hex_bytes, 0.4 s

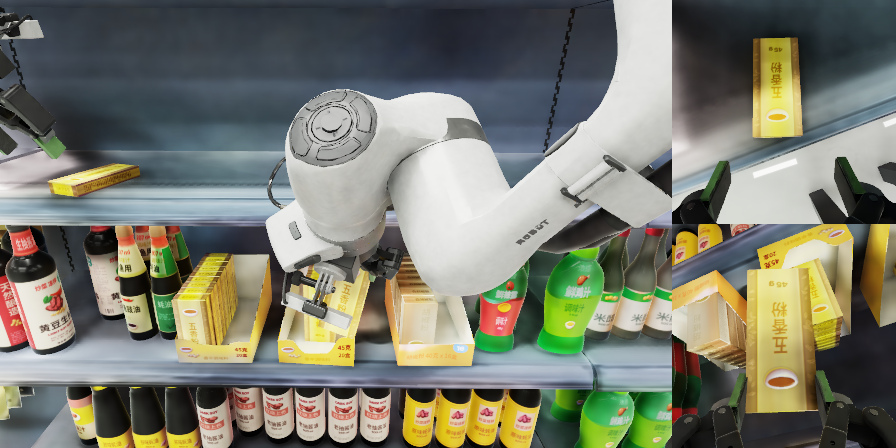R 27 290 545, 9 72 69, -94 -18 30, 56. L -436 124 581, 17 85 50, 95 -1 -31, 86. Camera 520, 0 37 93, 100 0 0

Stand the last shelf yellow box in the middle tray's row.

8AC8E584D7D16CB62B7EA8167EF81E800800800005
